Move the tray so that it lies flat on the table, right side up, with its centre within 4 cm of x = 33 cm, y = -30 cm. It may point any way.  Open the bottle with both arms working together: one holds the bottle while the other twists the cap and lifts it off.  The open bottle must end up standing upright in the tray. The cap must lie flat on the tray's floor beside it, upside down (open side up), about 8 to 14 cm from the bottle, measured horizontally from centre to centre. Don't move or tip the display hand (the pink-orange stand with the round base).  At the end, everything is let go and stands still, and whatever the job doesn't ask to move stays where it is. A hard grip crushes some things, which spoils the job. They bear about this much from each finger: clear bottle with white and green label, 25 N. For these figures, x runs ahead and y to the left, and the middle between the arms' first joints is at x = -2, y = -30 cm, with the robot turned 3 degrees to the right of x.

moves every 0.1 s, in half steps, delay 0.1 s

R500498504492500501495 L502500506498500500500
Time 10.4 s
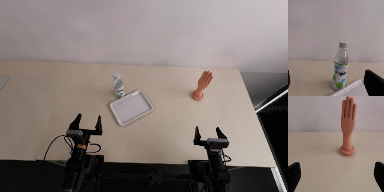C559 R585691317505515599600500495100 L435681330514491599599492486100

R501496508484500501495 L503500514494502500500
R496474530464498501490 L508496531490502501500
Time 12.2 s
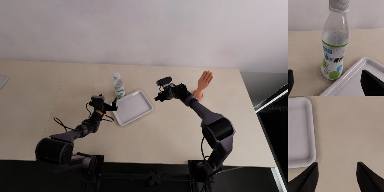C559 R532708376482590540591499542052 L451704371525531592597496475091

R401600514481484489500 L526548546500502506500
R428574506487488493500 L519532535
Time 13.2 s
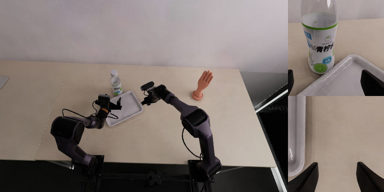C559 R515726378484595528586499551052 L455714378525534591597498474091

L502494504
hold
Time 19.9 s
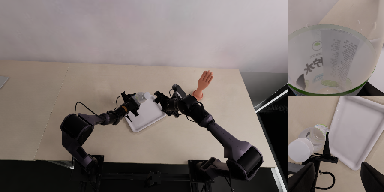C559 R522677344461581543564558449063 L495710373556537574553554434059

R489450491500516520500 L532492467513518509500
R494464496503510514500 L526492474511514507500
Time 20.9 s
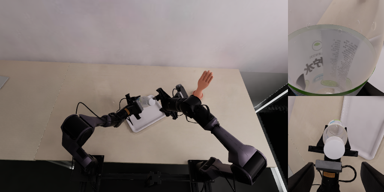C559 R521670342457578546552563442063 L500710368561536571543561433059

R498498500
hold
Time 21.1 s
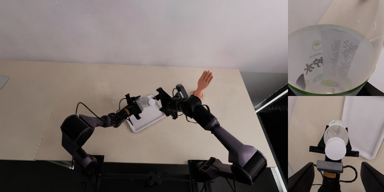C559 R521669342456577546552563442063 L501709368561535571543561433059

hold
hold
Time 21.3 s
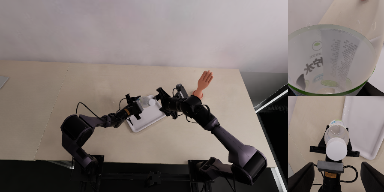C559 R520669342456577546551564443063 L501709368561535571542561433059

hold
R496508506
R493516511
R484534521
R476552528
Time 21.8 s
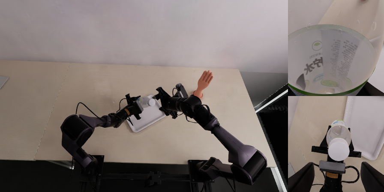C559 R520669343456576548551565444063 L501709368561535571542561433059

R474562528
R476566526
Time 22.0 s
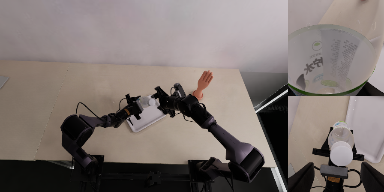C559 R518672346456576548551565444063 L501709368561535571542561433059

R479556520
R481548516
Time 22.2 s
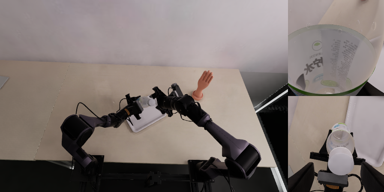C559 R516676348456576548551565444063 L501709368561535571542561433059

R488536507
R494526500
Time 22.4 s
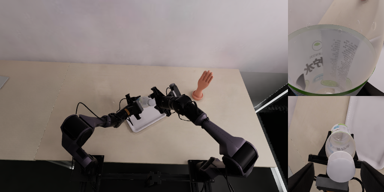C559 R515678350456576548551565444063 L501709368561535571542561433059

R498522496
R498520496
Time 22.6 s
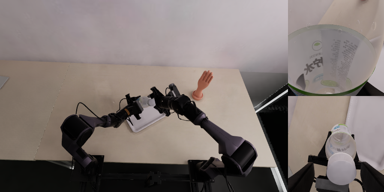C559 R515679350456576548551565444063 L501709368561535571542561433059

R498520496496500498492
R498522496496500498492
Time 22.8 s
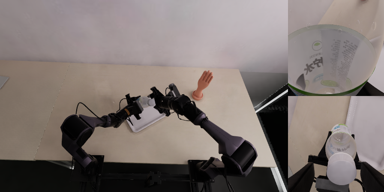C559 R515679350456576548551565444062 L501709368561535571542561433059

R498518498496500498484
R498512498498500498484
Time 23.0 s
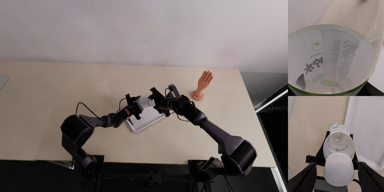C559 R514681350456576548551565444054 L501709368561535571542561433059

R500504500498500500484
R500502500500500500484
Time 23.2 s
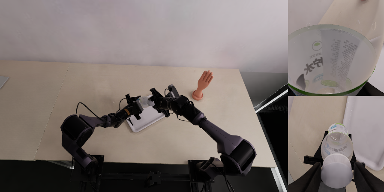C559 R514681350456577547552564443042 L501709368561535571542561433059

R502502500511484487484
R500500498520466476484
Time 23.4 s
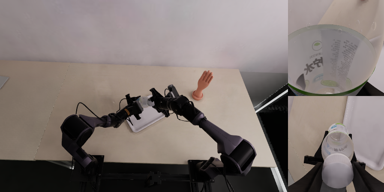C559 R514681350456577547552564444039 L501709368561535571542561433059

R502500498541434457492
R502500498555410440492
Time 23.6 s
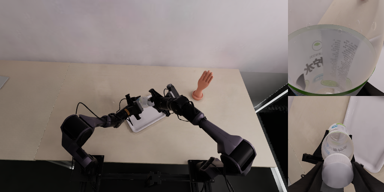C559 R514681350456577547561564453039 L501709368561535571542561433059

R502500500565394431492
R504500500567390429490
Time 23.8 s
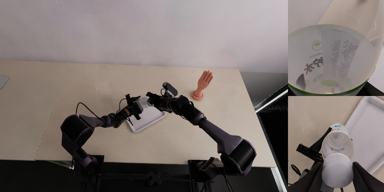C559 R514681350456576547580557481039 L501709368561535571542561433059

R504500498569390426490
R506502498567392429490
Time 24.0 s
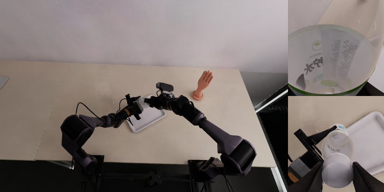C559 R514681350456576548590541518039 L501710368561535571542561433059

R506502498567392429490
R506502498567392429490
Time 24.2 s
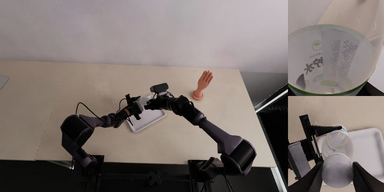C559 R513681350455576548584517551039 L501710368561536571542561433059

R508500497567392429490
R508504499567392427490 L502496500
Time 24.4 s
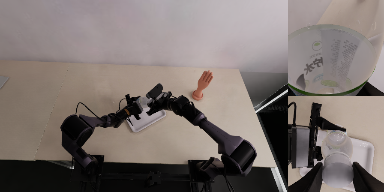C559 R513680350455575548565491576039 L500710368561536571542561433059

R508506501567392427490 L506496498
R510506501567394427490 L504496500
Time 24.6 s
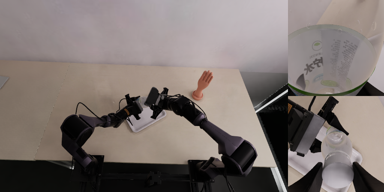C559 R513680349454575548534465587039 L500710368561536571542561433059

R510504501565396429490 L504496500
R512502503563400431490 L504494500
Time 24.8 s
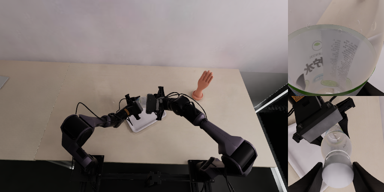C559 R512680349454575547498446584039 L500710368561536571542561433059

R516496499546426448490 L504496500
R520488496529452466490 L504496500
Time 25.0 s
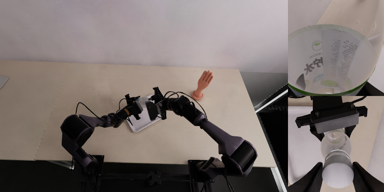C559 R513680348454575547465436568039 L500710368561536571542561433059

R525472488513480483490 L504496500
R533460483506494494490
